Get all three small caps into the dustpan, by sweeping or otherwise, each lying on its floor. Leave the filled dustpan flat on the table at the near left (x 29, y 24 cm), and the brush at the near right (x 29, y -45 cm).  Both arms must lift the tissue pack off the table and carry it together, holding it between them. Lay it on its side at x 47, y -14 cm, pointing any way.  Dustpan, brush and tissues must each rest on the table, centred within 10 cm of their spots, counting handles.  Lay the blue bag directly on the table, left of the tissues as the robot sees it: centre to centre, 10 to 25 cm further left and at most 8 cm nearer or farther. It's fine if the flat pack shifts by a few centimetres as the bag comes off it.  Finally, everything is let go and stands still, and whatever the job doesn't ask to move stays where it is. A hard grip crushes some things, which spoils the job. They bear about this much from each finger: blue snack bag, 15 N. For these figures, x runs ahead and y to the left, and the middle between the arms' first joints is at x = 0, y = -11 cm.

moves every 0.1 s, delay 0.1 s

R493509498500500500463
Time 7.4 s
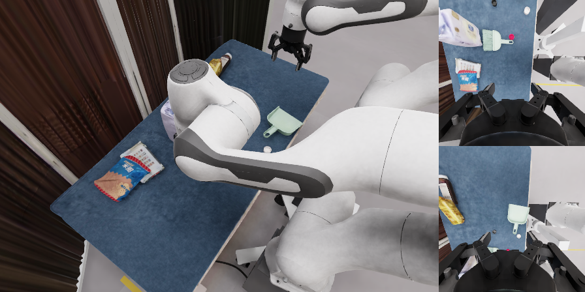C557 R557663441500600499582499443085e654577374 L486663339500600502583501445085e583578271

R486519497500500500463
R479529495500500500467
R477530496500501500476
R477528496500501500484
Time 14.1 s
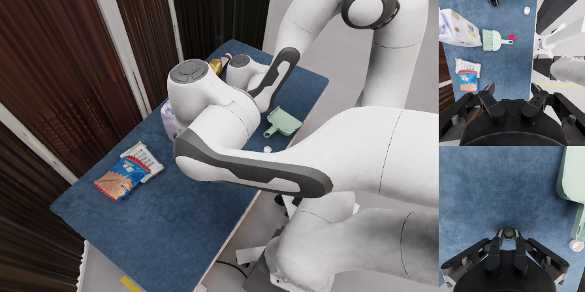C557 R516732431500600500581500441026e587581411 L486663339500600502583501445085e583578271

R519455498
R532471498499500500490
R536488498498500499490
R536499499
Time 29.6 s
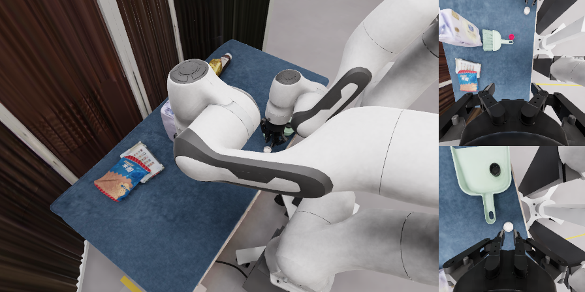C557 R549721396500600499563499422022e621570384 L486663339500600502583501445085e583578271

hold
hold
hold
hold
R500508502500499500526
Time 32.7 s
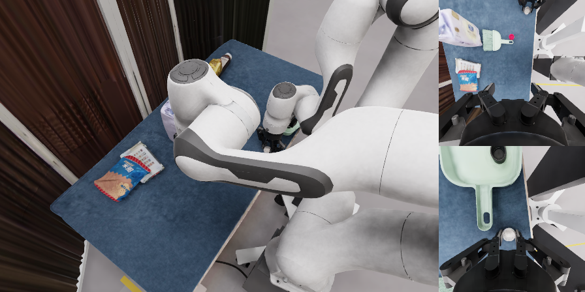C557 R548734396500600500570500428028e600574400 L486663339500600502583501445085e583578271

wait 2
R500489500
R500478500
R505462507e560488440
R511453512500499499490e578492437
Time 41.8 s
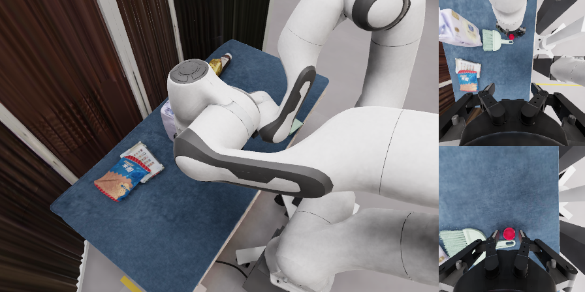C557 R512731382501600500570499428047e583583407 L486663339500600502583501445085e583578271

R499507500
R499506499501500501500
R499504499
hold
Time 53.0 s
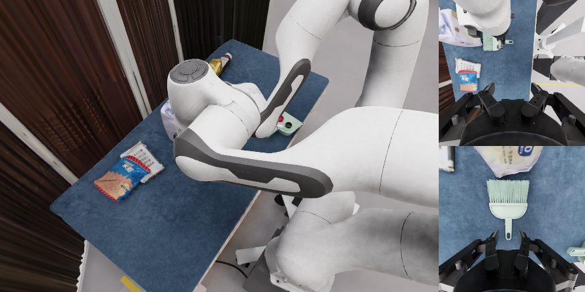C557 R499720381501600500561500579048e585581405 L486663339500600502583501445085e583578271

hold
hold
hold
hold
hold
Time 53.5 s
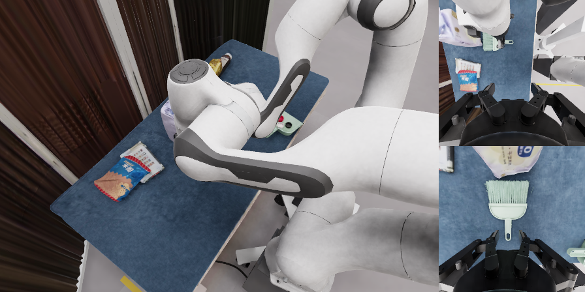C557 R499720382501600500561499579048e584582405 L486663339500600502583501445085e583578271

hold
R500508500
R500517499
R499522498
R498519498
R498513499
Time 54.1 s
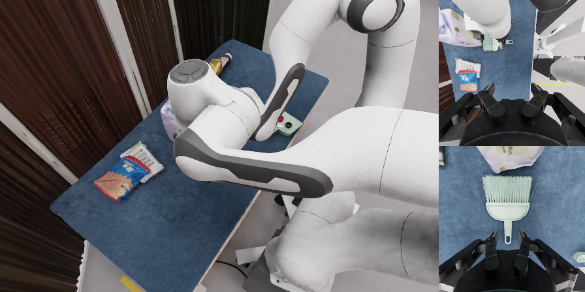C557 R500727381501600500561499579048e580584407 L486663339500600502583501445085e583578271

R499507499
R500506499
R499506500
R499508499
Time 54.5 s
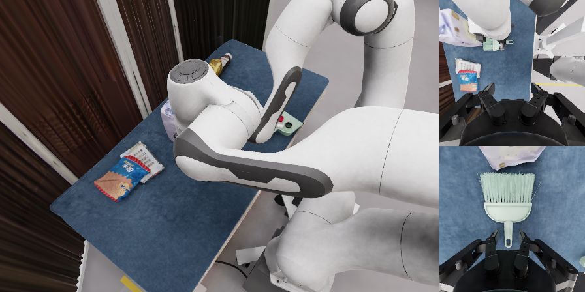C557 R499730381501600501561499579048e578586407 L486663339500600502583501445085e583578271

R499508499
R499507499
R499506499
R499504499
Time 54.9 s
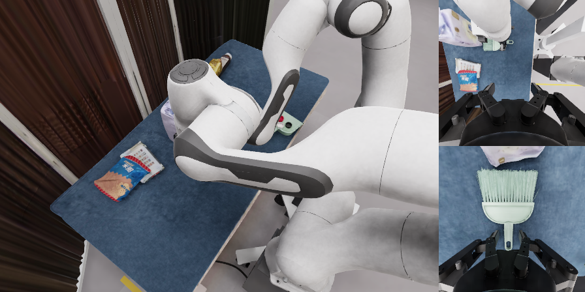C557 R499733381501600501561499579048e576588407 L486663339500600502583501445085e583578271

hold
hold
hold
hold
R500500500500500501460 L500500500500500500470
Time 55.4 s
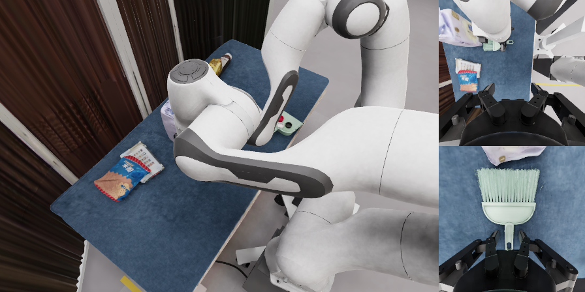C557 R499734381501600500561499579048e575589408 L486663339500600502583501445085e583578271

R500500500500500501460 L500500500500500500470
R501500501500500500460 L500500500500500500474
R501499501500500500464 L500500500500500500483
R500499500500500500473 L500500500500500500492
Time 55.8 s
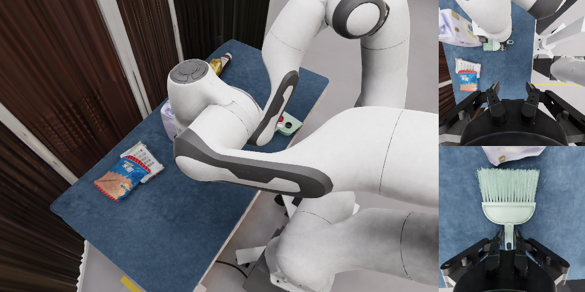C557 R499734381500600500561499579023e575589408 L486663339500600502583501445059e583578271

R500500500499500500480
R500500500499500500481
R500500500499499500481
hold
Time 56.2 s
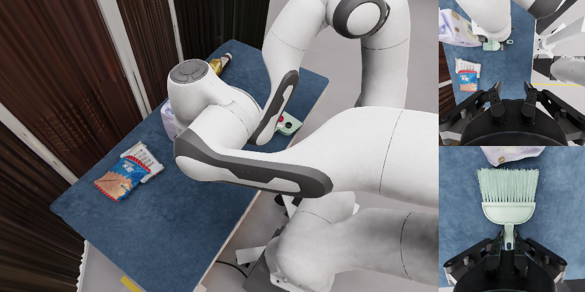C557 R499734381500600500561500579020e575588408 L486663339500600502583501445055e583578271

hold
hold
hold
R500488499 L504503505
R500476499 L508506510
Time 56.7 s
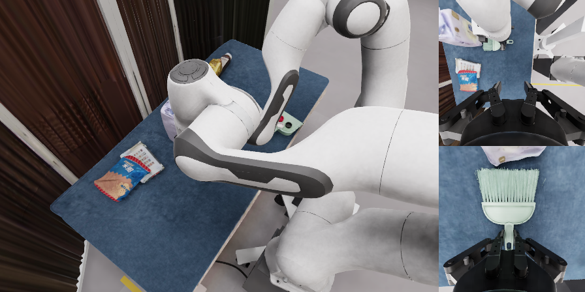C557 R499733381500600499561500579020e576588408 L486663339500600502583501445055e583578271

R507467507501502500490 L514511516501501499500
R515467512501503499490 L515512518
R518473513 L513512516501501499500
R521484517500504500490 L513511517
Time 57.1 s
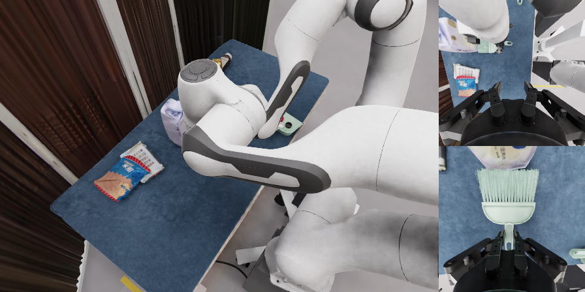C557 R502722384500600500563500578020e585581405 L491667345501600503582501443055e582578270

R525494521500506500490 L515512519501502499500
R531500525500506500490 L517513521
R518498515500503500490 L510509513
R517497514500503501490 L509509512501500500500
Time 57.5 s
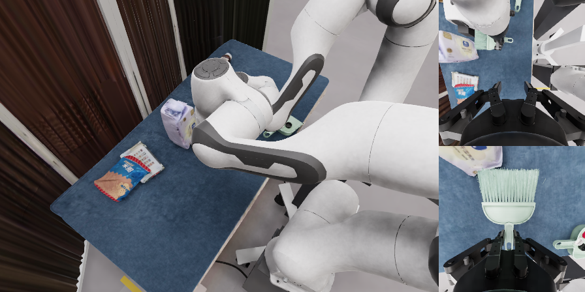C557 R512719392501600500569500573020e595576403 L497671352502600503581500442055e580577271

R521499516500505500490 L512510515501501499500
R530500526500506500490 L518514521
R518498516501503501490 L511509514501501500500
R516498512500503501490 L509508512
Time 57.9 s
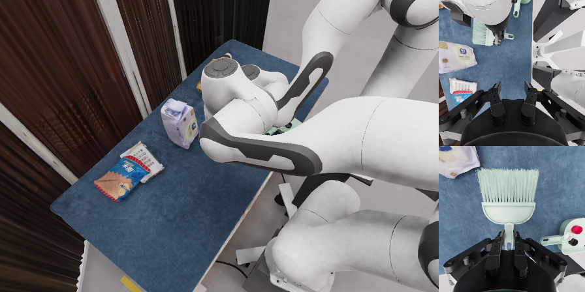C557 R520719400501600500574500568020e601574399 L502675358503600504580500440055e578576272

R522499517500505500490 L512510514501501499500
R530499527500506500490 L518514520
R518498517501504501490 L510509514
R516499513500504500490 L509508513501501500500
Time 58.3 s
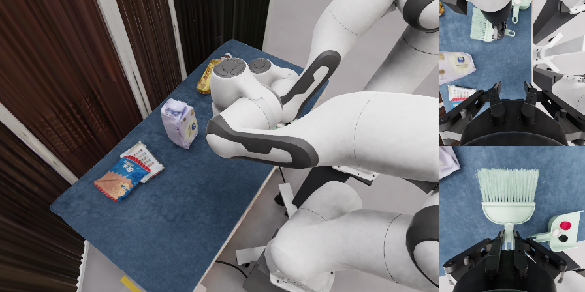C557 R529719407500600500578500562020e607572395 L507680364504600505579500439055e576575273

R521499517500505500490 L512509515502502499500
R530499527500506500490 L518514521
R519498517501503501490 L510510513
R516499513500503500490 L509508513501500500500
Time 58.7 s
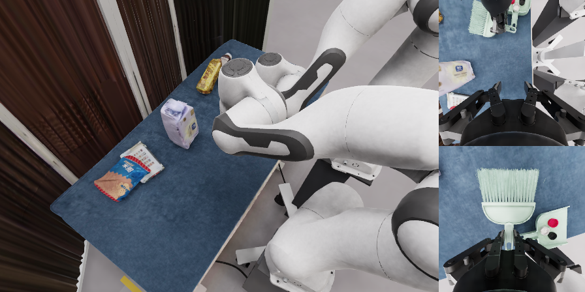C557 R538718415500600500583500556020e612571392 L513683370504600506578500438055e573574276

R520499517500505500490 L513509515501501499500
R530499526500506500490 L518514521
R519499517500503501490 L511510514
R516499514500503501490 L509507513501501499500
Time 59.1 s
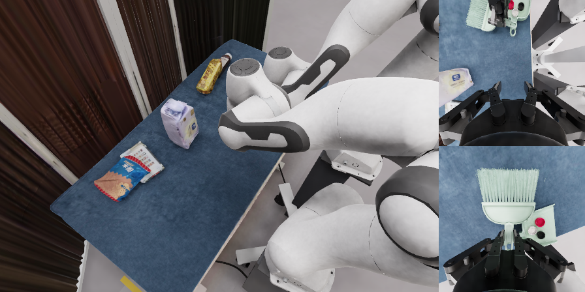C557 R546719422501600500586500551020e616570390 L518688376505600507578500437055e570572280

R520499518500505500490 L513509515
R530499525500506500490 L518514521501502499500
R519499516500503500490 L511510515
R515499514500503500490 L509508513
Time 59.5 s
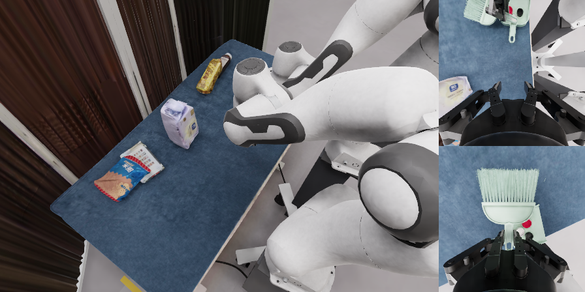C557 R555719430500600500590500545020e619570388 L523692382506600507576500435055e566571285

R520499518501505500490 L512509515501501499500
R530499526501506500490 L518514521
R519498516501503500490 L511510514
R516499514500503500490 L509507513501501500500
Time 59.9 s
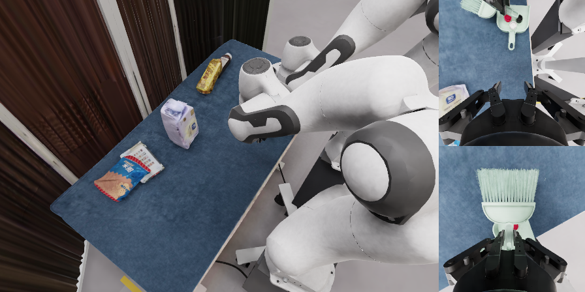C557 R564719437500600500592500538020e621570388 L528696388508599508575500434055e562570291

R520499518500505500490 L512509515
R530499526500506500490 L518514521501501499500
R519499517 L511510514
R516499515500503500490 L509508513501501499500
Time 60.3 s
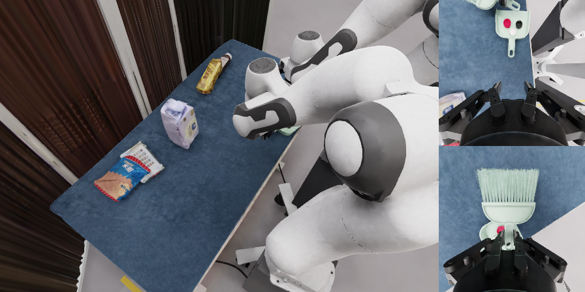C557 R572719445500600500595500532020e623570388 L533699394508599509574500433055e559570297

R521499518500505500490 L513509515
R530500526500506500490 L519514521501502499500
R518500516500503500490 L511510514
R511506510500502500490 L510509514501501499500
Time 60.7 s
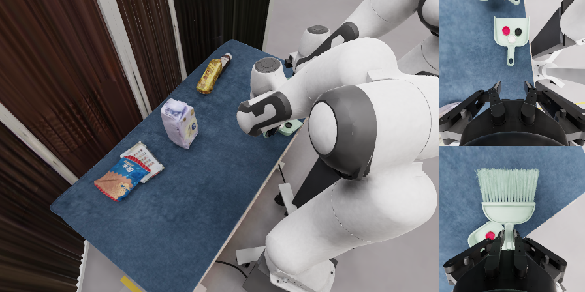C557 R581718452500600500597500525020e623570390 L539703400510599510573500432055e556571304

R511513510500503500490 L515512519
R513513513500503500490 L518514521501501499500
R507514509 L514513519
R500513503 L509508514501501500500
